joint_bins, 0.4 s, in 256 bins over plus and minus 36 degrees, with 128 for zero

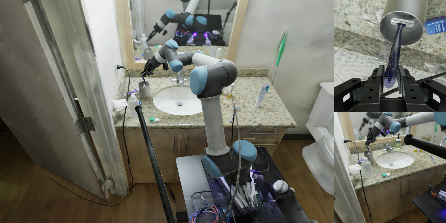R joints -167 -58 76 -129 -53 105, 680 444 201, 15 65 -74, -98 -2 -21, 17. Camera -574 487 1015, 72 -12 -69, -16 -99 1

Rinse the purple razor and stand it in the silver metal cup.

126 134 139 111 134 128 0
